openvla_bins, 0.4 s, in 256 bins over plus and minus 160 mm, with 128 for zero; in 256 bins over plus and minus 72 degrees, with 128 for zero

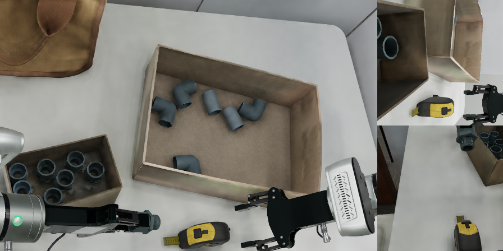R 94 155 829, -83 30 48, -14 -93 34, 52. L -75 132 723, 78 15 61, 62 -35 -70, 25. Camera 855, 29 -37 -88

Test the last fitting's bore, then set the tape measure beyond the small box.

124 129 129 128 128 128 215 128 128 128 128 128 128 0
